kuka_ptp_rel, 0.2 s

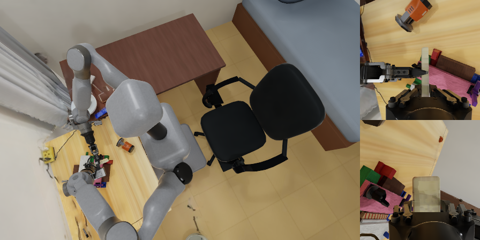R joints -108 -40 40 110 -44 13 45, 395 -69 124, 11 92 -39, -36 40 84, 58. L joints 105 68 -78 -109 -13 -24 31, 416 -57 142, 11 -40 -91, 11 92 -39, 14. Camera -7 210 1188, -13 -28 -95, -90 43 0

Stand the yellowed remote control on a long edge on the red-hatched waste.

R: GRIP(69.5)
L: PTP_REL {A1 0.05, A2 0.02, A3 -0.05, A4 -0.01, A5 -0.05, A6 0.06, A7 -0.04}
L: GRIP(0.0)
